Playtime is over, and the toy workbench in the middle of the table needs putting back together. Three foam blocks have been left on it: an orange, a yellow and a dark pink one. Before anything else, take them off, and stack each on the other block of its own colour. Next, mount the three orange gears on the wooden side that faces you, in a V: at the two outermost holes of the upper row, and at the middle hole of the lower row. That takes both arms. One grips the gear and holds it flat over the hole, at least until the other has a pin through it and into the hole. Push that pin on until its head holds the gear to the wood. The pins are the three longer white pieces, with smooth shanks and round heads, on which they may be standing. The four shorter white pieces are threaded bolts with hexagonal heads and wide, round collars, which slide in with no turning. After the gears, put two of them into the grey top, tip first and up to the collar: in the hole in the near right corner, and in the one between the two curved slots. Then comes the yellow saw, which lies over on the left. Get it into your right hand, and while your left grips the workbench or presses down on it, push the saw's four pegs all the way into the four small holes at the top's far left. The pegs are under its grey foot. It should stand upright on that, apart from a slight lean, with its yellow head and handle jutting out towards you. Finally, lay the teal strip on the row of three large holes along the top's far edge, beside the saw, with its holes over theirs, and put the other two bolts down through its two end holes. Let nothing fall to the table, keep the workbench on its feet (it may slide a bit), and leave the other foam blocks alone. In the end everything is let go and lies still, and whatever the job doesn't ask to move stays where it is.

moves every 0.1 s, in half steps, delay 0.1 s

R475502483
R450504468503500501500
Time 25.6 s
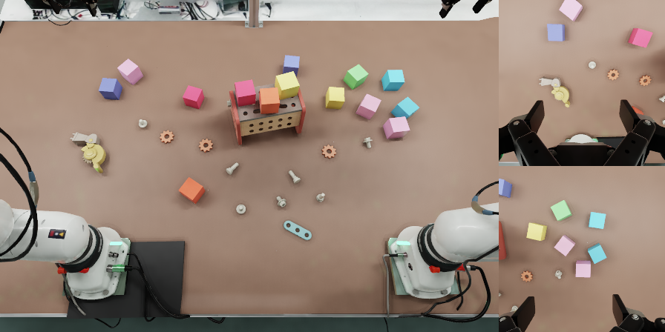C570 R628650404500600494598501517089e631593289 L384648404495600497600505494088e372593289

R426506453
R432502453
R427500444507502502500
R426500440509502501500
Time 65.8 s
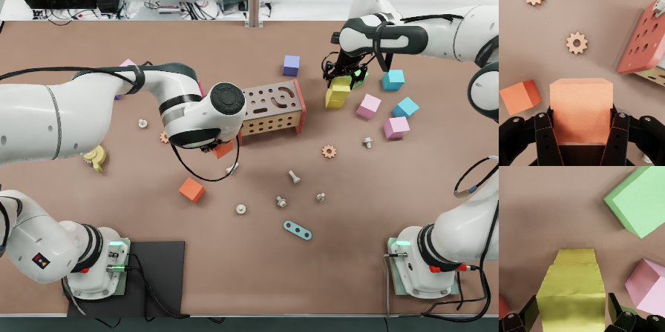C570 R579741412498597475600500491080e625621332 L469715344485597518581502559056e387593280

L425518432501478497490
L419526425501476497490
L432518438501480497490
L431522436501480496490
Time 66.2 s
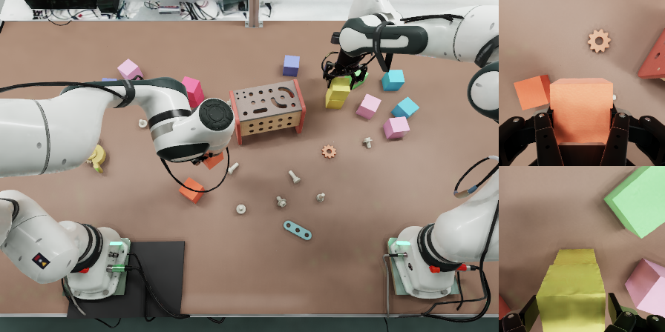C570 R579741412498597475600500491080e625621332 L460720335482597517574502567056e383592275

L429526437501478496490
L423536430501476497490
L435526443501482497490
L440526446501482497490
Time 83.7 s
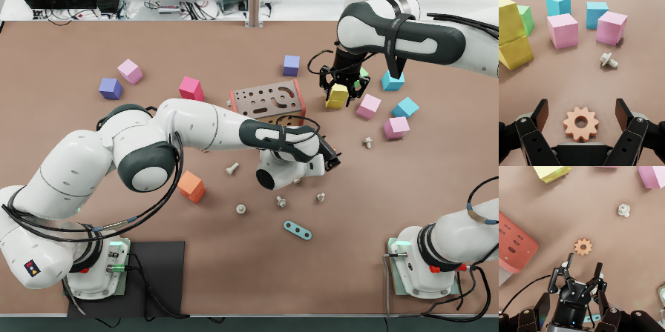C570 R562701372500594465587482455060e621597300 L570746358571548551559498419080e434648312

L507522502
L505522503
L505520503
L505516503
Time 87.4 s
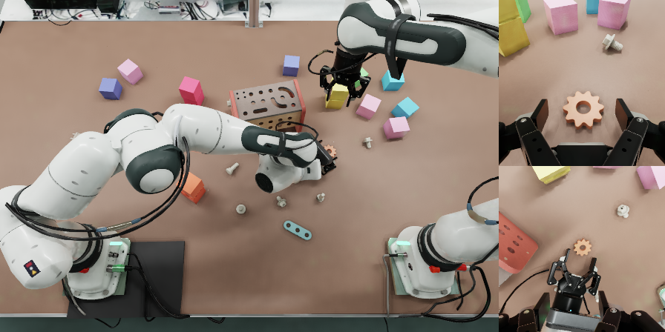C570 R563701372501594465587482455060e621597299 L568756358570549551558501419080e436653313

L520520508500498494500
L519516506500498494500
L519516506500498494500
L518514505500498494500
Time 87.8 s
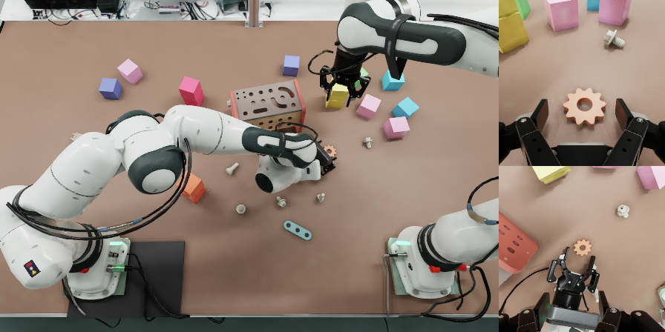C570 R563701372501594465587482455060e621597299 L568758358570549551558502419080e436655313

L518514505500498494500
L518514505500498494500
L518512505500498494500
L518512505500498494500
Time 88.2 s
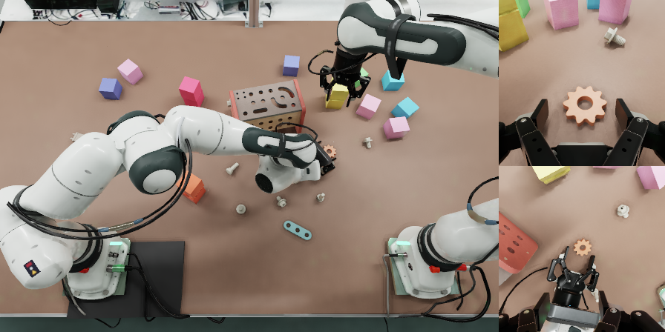C570 R563701372501594465587482455060e621597299 L568759358570549551558502419080e436656313

L518510505500498494500
L518508505500498494500
L518508505500498494500
L518508505500498494500
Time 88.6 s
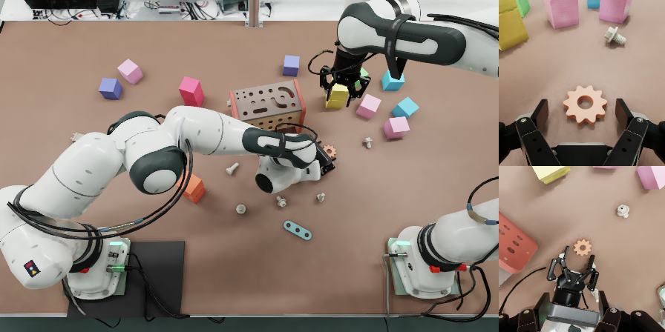C570 R563701372501594465587482455060e621597299 L569759358570549551558501419080e436657313

L516508503
L511508503
L507504502
hold
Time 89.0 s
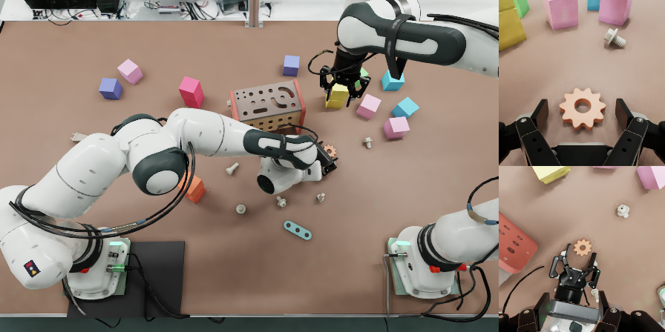C570 R563701372501594465587482455060e621597299 L570760359571548552559500419080e437659313

L502496499
L499496498
L499496496
L497498497
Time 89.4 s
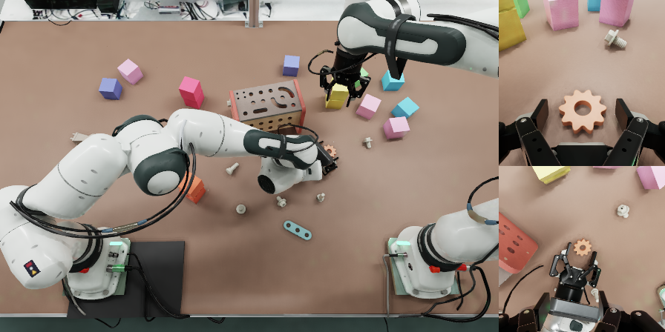C570 R563701372501594465587482455060e621597299 L571760359571547552559500419080e437660313

L497498497
L497498497
L497498497
L497498499
L496498499
L496498499
L496498499
L496498499
L496498499
L496498499
L496498499
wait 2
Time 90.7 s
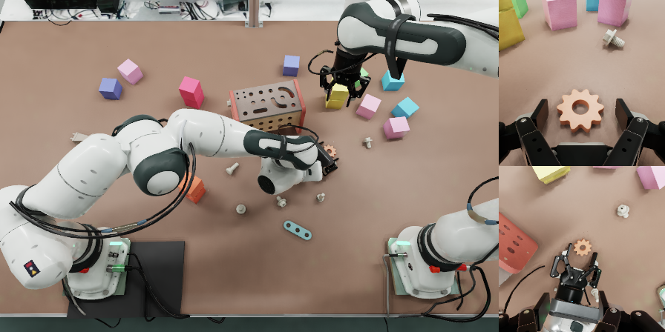C570 R563701372501594465587482455060e621597299 L571760358571548552559500419080e437660313

L497500503
L499502504
L499502503
hold
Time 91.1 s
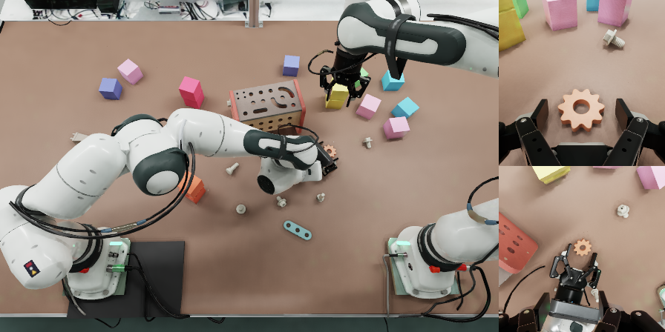C570 R563701372501594465587482455060e621597299 L571760358571548552559500419080e437659313

hold
hold
L501500502500500500460
L501500502500500500460
L501500502500500500460
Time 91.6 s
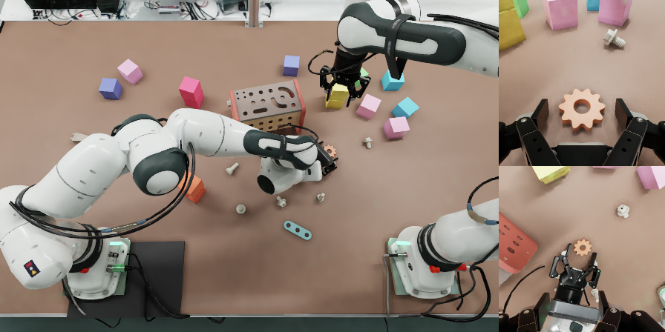C570 R563701372501594465587482455060e621597299 L570760359571548552559500419064e437659313

L502500499500500500460
L501502497500500500460
L501502497500500500460
L501502497500500500460
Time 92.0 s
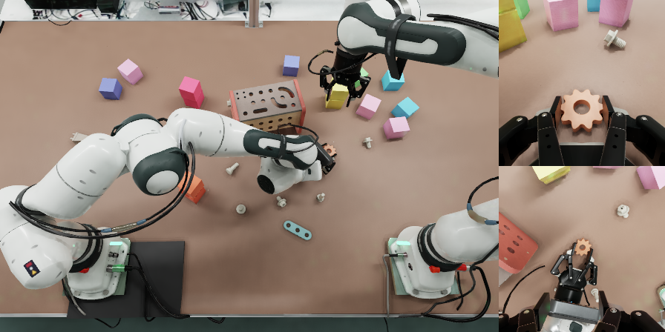C570 R563701372501594465587482455060e621597299 L570760359571547552559500419051e437658313

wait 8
L500472500
L500442500503500501490
L498432501
L485424505515502508490
L467426509528506514490
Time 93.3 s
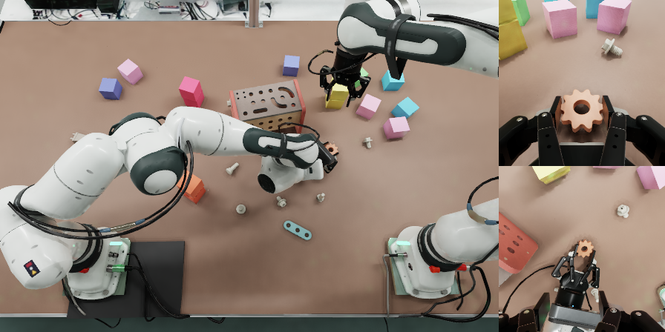C570 R563701372501594465587482455060e621597299 L572755359572546552558500419051e436656313

L452446514540506521490
L442462517548506524490
L440472517552508525490
L442474515554510524490
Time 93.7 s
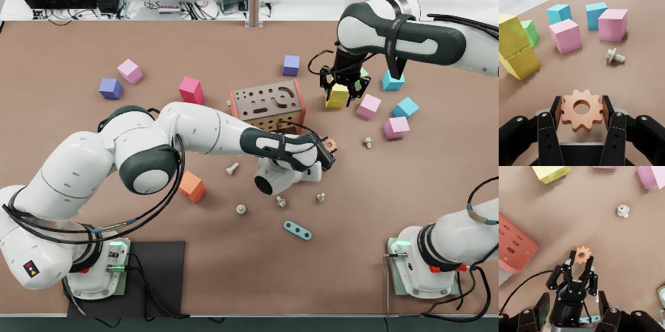C570 R563701372501594465587482455060e621597299 L566748360570541558554522419051e435646311

L444470516554510523490
L445466518555510522490
L445460518555512522490
L445458518555512522490
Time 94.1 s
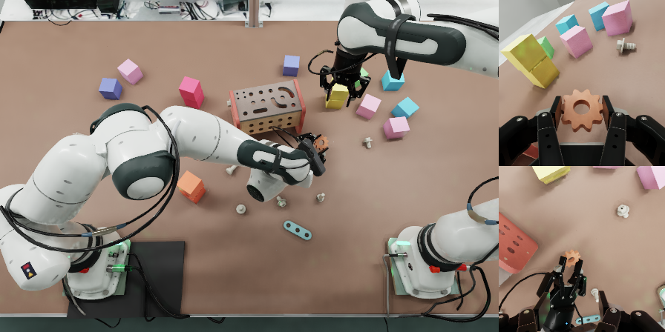C570 R563701372501594465587482455060e621597299 L559746362569532564547548426051e435641307

R496516476512498498500 L447458517553510521490
R493532452524496496500 L451458516550508519490e499456458
R494538435530494495500 L458462512543508516490e501462458
R499538414535494491500 L461460509541508516490
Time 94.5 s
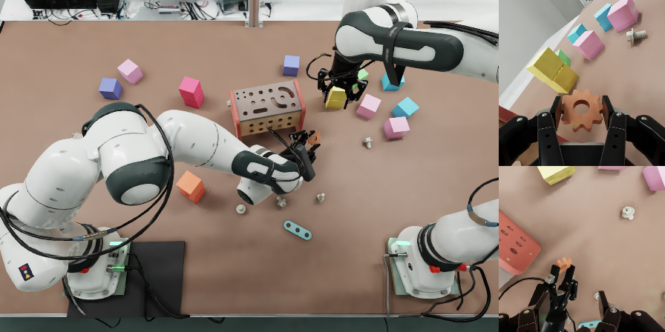C570 R560706370501596472588486455060e621596294 L552742365570522568539567437051e434636303

R503536406539494490500 L462460506543508516490
R508530415536496488500 L465462507538506515490
R511534417538496488500 L461462509540506514490
R509536419538496488500 L459462509540506514490
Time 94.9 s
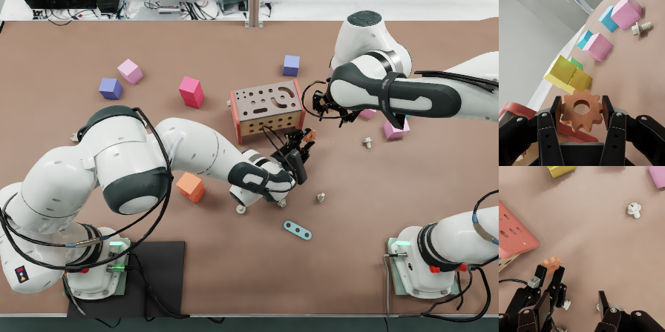C570 R558711359504599486589490456060e620592281 L549739365571515569534578448051e435634299

R511536429536496488500 L461464509538506515490e502476461
R510538427538494488500 L459464505540506514490e504478454
R508538428540494487500 L458462501542508514490
R506534435538496488500 L463462497540506512490
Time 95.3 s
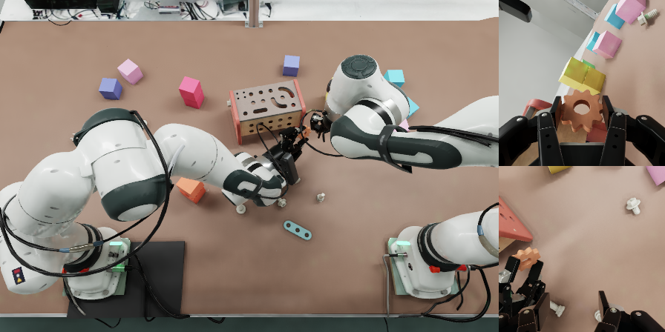C570 R557719346509599505590494458060e620592266 L543735366573505568528589464051e435632295

R505534431538496488484 L460470498540506514490
R504534429540494487484 L455472504542504514490e510494459
R503530438538494488486 L458474507540504512490e513498456
R502530434540494487500 L466482519531504511490
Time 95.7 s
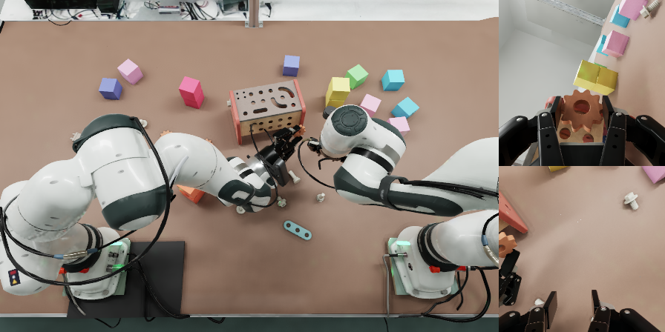C570 R556725336513597520591496459044e620592257 L537733366575497566524594477051e436631292

R502530434540494487500 L480490528521502508490
R500528443538494488500 L488496535515500506490
R502524455537496490500 L491500545512500505490e519522479
R502520468535496491500 L494502546509500503490e523528474
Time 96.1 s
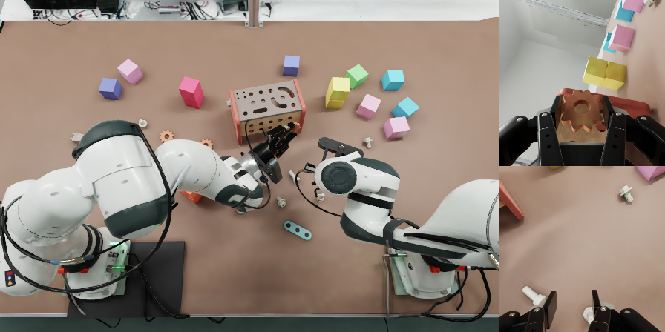C570 R555732322518591537592497462045e618595247 L533732369576493565521597486051e438631288

R500518473535496491500 L502504533507502502490
R495518472533496491500 L510506518
R493520471533496491500 L516506510
R490520470533494491500 L516502510e521524462
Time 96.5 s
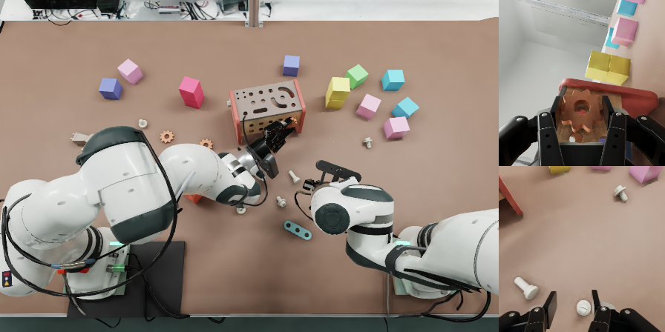C570 R556736314520585548593499463045e616598239 L531732372576492564521597487051e439633285

R490520470534494489500 L513500513e522524457
R488518470534496489500 L513500513
R483514472535496491500 L511502509
R477510476531496492500 L507506508
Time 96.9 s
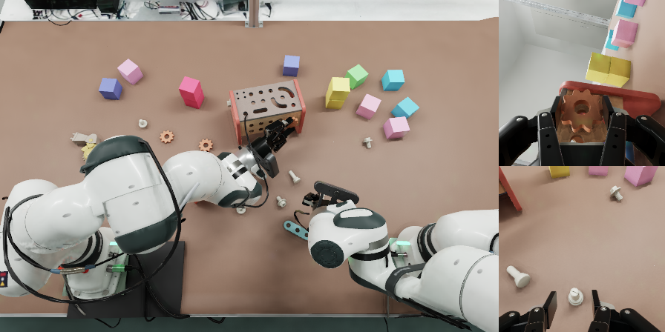C570 R557741307523577559594499465045e613603230 L533732372577492563520597488051e441635281

R475506481527496493500 L499504511e515518468
R476502491520498496500 L495502510e514516464
R476502491516500497500 L497498505
R477504488512500498500 L501500496
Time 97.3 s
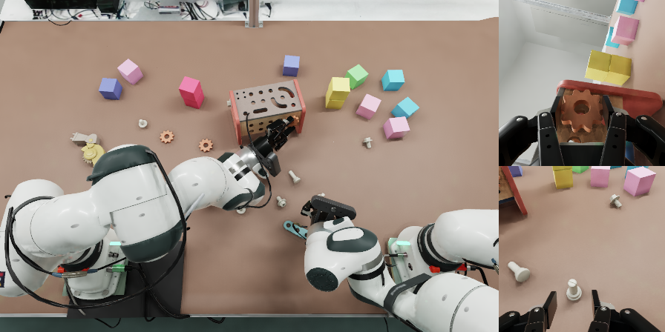C570 R556743305524571567594499467045e611608224 L533732374576492564520597489051e443637279

R478506484510502499500 L499502496
R479508480510502499500 L494500502e506510473
R481510479510502499500 L493498504e507512470
R479510480512500498500 L496498501
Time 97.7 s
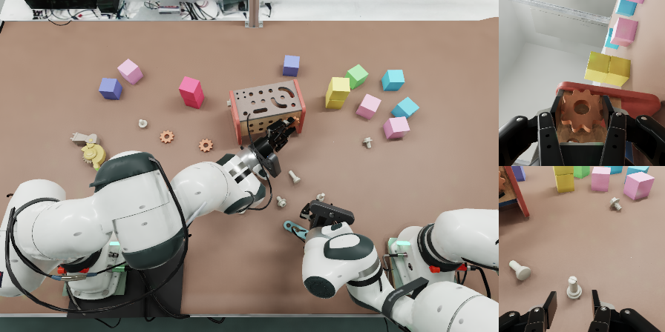C570 R555744303525568569595499468045e610610221 L533732374576492564520597489051e444639276

R480508483510500499500 L500500494
R480504490508502499500e487520481 L501504496
R481502494504502501500 Le504508486
R481502494 L497500505e503506489
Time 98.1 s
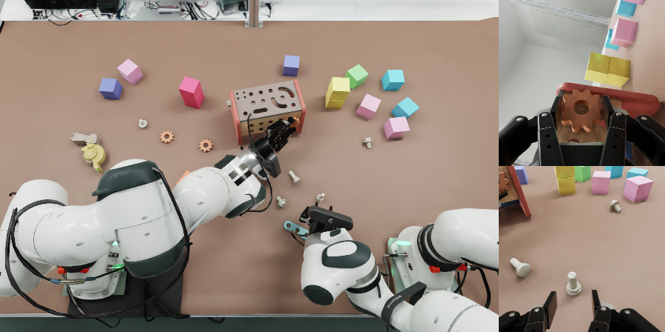C570 R555744302525565572595499469045e610612219 L533732373576492564520597489051e445640272

R481502494
R480502492
R485502492
R490502495
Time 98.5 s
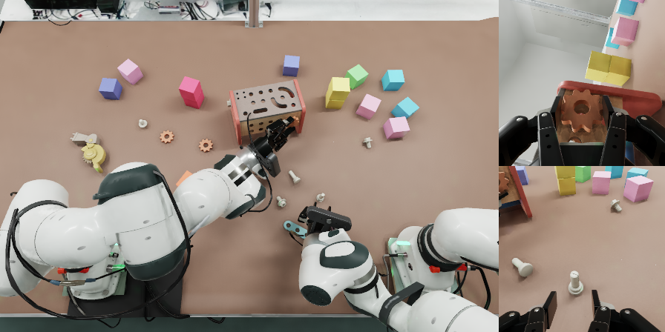C570 R553744301525565572595499468045e609612219 L533732374576492564520597489051e445641271

R495502497
hold
hold
hold
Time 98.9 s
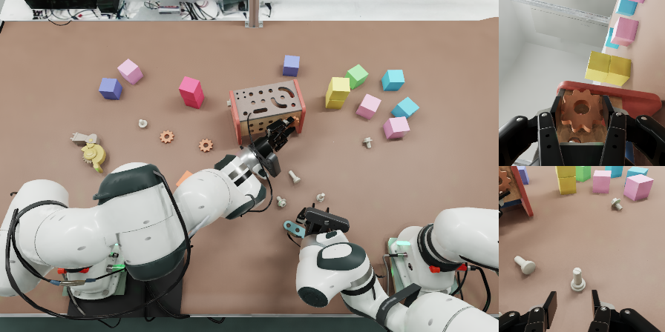C570 R553745301525564572595499468045e608613218 L533732374576492564520597489051e445641271

hold
hold
R507516517
R515528533
R516530535
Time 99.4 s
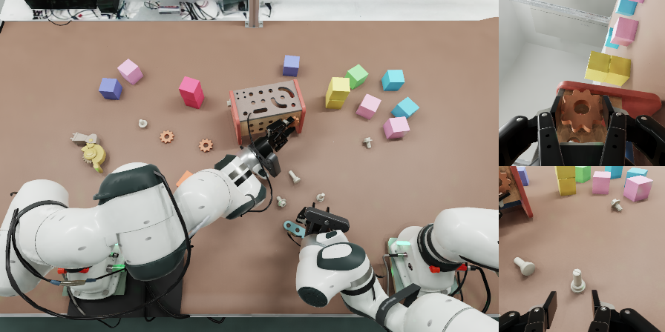C570 R553746302526564572594499467045e607614218 L533732374576492564520597489051e445641271

R516534543
R515532539
R512528530
R510526524
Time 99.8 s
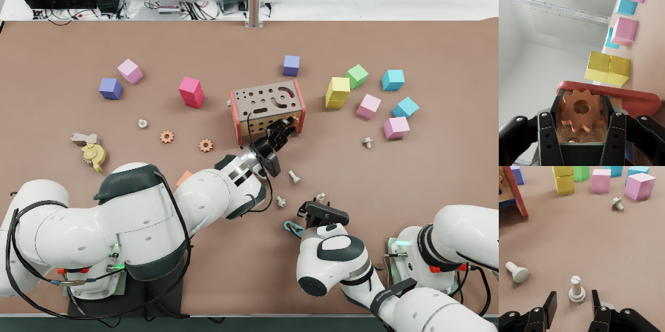C570 R555749307526564573594499466045e603617217 L533732374576492564520597489051e445641271

R509524520
R507520517
R507518517
R507518515
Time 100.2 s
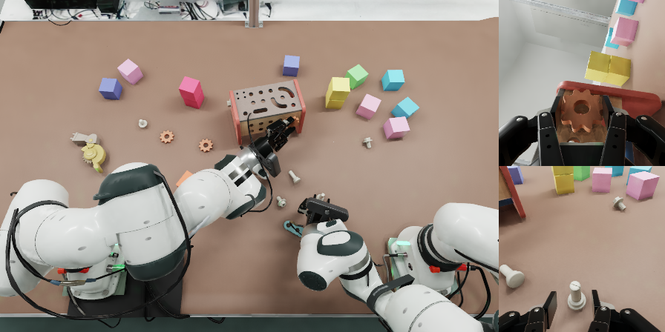C570 R556752310526563573594499466045e599619216 L533732374576492564520597489051e445641271

R506516511
R507516508
R506512506
R504512505
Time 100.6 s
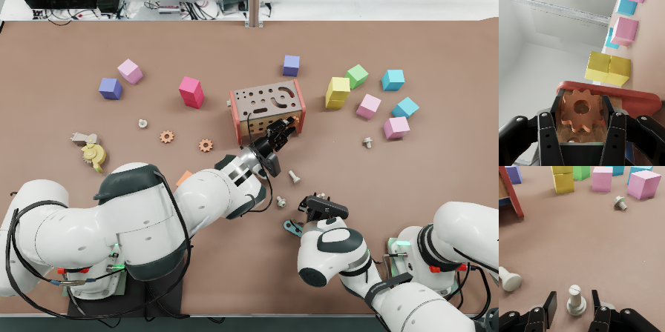C570 R557754312527563573594499466045e598621216 L533732374576492564520597489051e445641271

R504510505
R503510503
R503510503
R503508501
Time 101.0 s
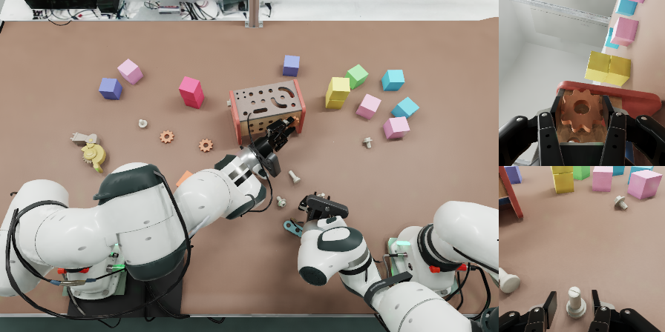C570 R557754313527563573594499466045e597621216 L533732374576492564520597489051e445641271

R502508499
R502506499
R502506499
R504504499
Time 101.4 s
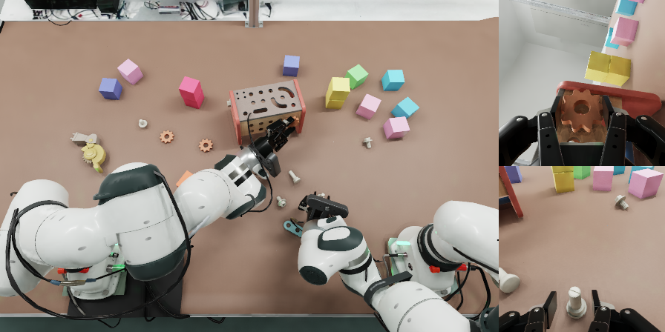C570 R557755313526563573594500467045e596622216 L533732374576492564520597489051e445641271

R504502499
hold
hold
hold
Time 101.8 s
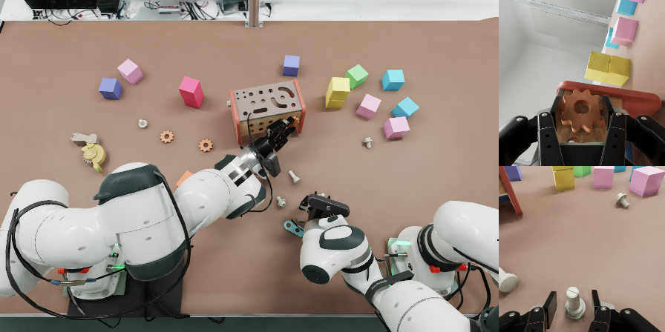C570 R557755313525564573595500467045e596622216 L533732374576492564520597489051e445641271

hold
R499498498500500500460
R499498498500500500460
R499498498500500500460
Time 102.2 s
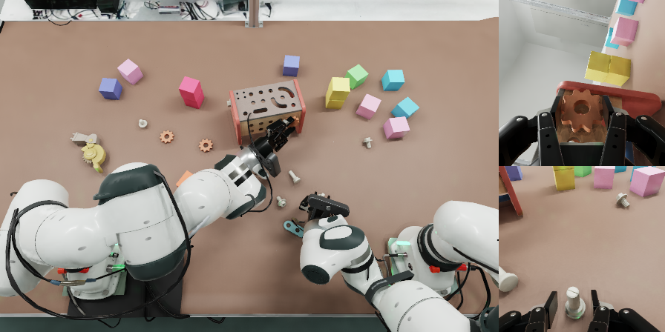C570 R557755313525564573595500468027e596622216 L533732374576492564520597489051e445641271

R499498498500500500474
R499498498500500500487
R499498498500500500487
R499498498500500500487
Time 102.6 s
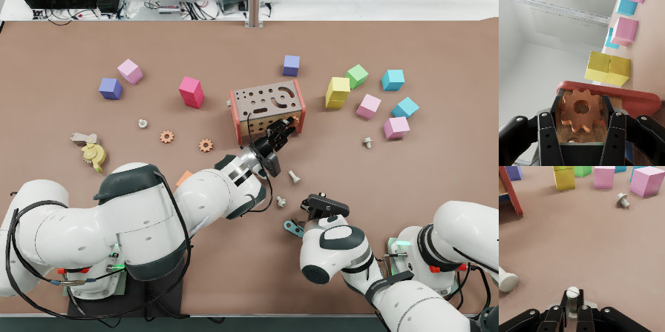C570 R557755313525564573595500468013e597622216 L533732374576492564520597489051e445641271

hold
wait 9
R491466497494502502490
R482434495490502503490
R458416488475504506490
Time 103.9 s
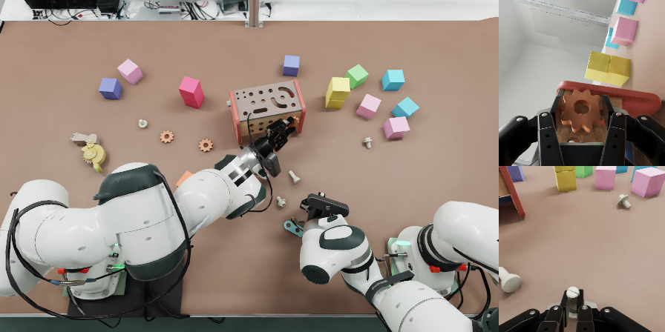C570 R556753314524564573595501468013e598620217 L533732374576492564520597489051e445641271

R446416477459506509490
R447432473446508509490
R450444476440510509490
R458456482437508508490
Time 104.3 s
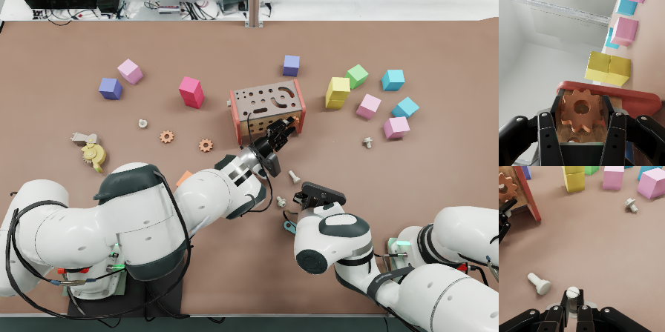C570 R547738313522577560594500466013e607606230 L533732374576492564520597489051e445641271

R463460485438506510490
R471468488440504509490
R475474489442502510490
R479480492445502512490
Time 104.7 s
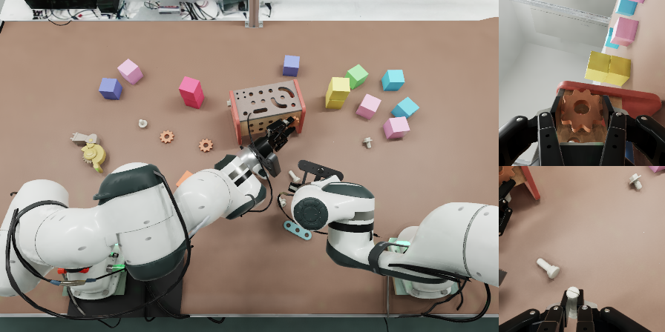C570 R543733313519591536593494465013e612596248 L533732374576492564520597489051e445641271

R480480498449500512490
R485482505451500512490
R486486509454500513490
R491494511454500513490
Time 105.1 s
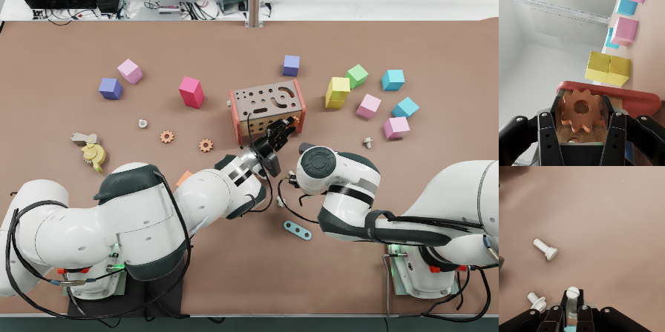C570 R542731312513599508594490467013e616593260 L533732374576492564520597489051e445641271

R494500513452500515490
R498510513451500516490
R501516515451500518490
R503524516449502519490
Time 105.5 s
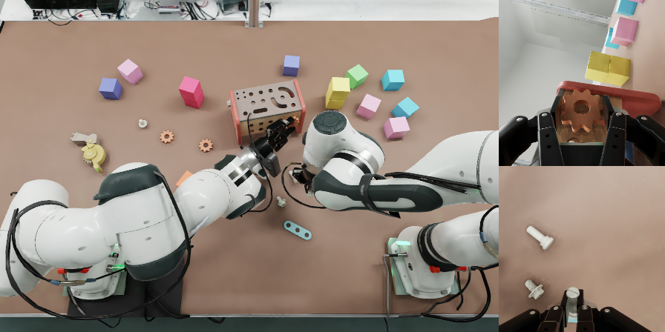C570 R544732313505598481595490471013e616592271 L533732374576492564520597489051e445641271

R507530517450502520490
R513538519450504520490
R517544520450506522490
R523552518451508524490
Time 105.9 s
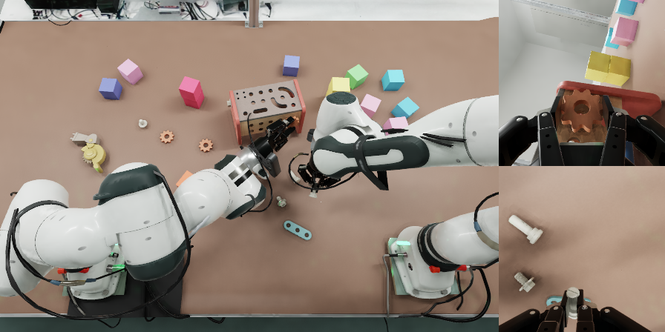C570 R548737313497592460596491473013e616594283 L533732374576492564520597489051e445641271

R526558517452508526490
R530560514456510525490
R525556511463510522490
R518546511470510518490
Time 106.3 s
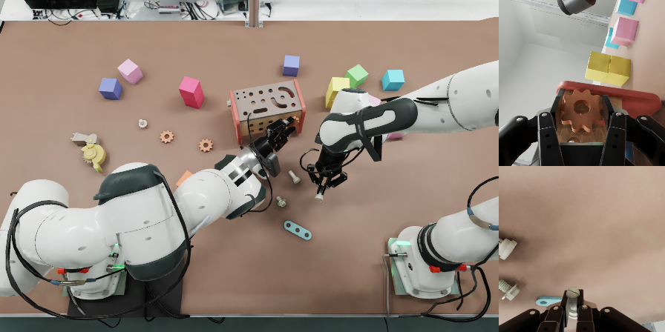C570 R556748313485577439596496472013e618600304 L533732374576492564520597489051e445641271

R510534511478510516490
R501524515485508511490
R495518516492506509490
R491514518496504506490
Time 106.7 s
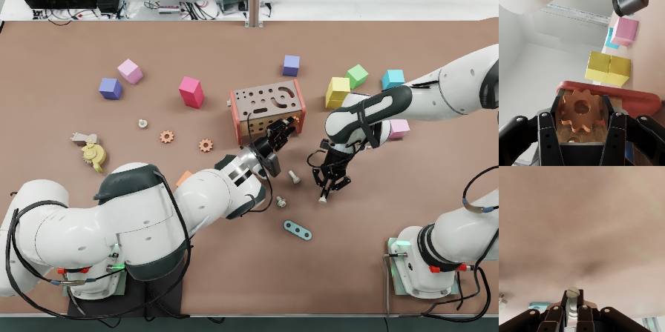C570 R558755312478569431595498469013e621606316 L533732374576492564520597489051e445641271

R492512520
R494512521e502514518
R497514522e503512516
R497512522
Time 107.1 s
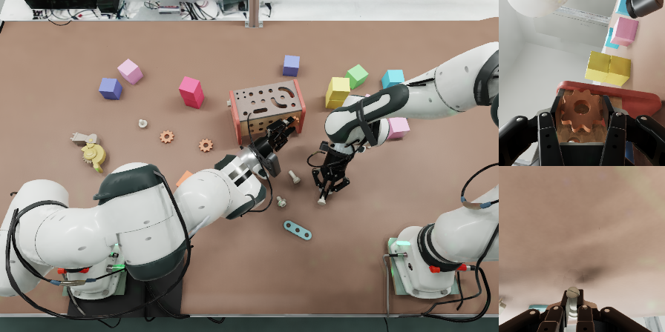C570 R558757311477568430595499468013e621608319 L533732374576492564520597489051e445641271

R494512521
R492510520
R490508520
R490506520
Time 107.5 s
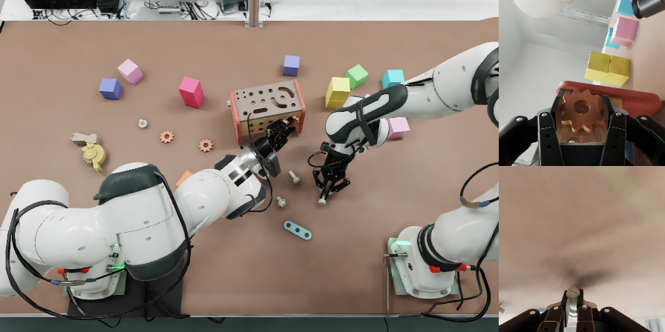C570 R559758311477567430595499468013e621610320 L533732374576492564520597489051e445641271

R492504520
R492502521
R494500521
R494500521
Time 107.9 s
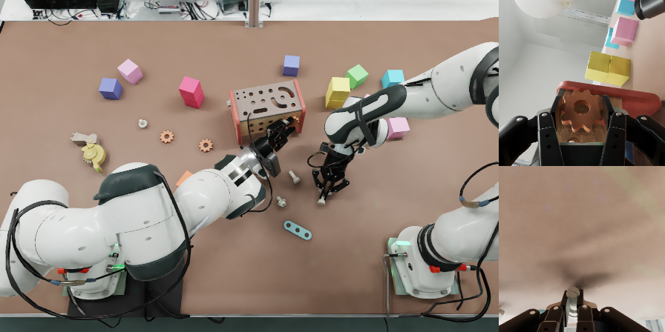C570 R558759312476567430595499468013e621610321 L533732374576492564520597489051e445641271

R495500516
R497500511
R501500504
hold
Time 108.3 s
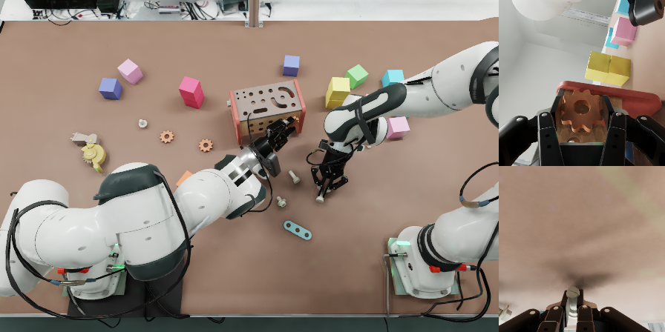C570 R557759314476568431594501467013e621610321 L533732374576492564520597489051e445641271

hold
hold
R502500499497502499532
R500500500497502499532
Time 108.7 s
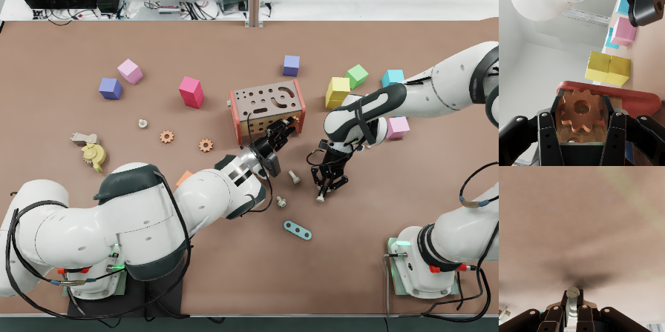C570 R558759314477569431595500468013e621610321 L533732374576492564520597489051e445641271

R500498500498502501531
R498498501498502501520
R498498501500502500508
hold
